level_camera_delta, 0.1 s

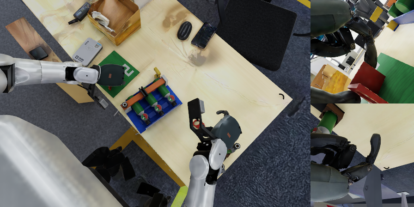R 199 741 172, -12 90 42, 75 -19 63, 48, tips 23 94 131, 2 159 142, -23 94 76, -48 99 82, -69 120 74. L -176 873 379, 7 88 47, -99 0 14, 35, tips 20 -63 79, 10 -141 140, -18 -102 65, -33 -120 76, -54 -128 64. Camera 901, 0 95 30, 100 0 0

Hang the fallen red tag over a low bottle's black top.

R490544504491500505507t500499500i500501500 L500500500500500500465t500500500i500500500
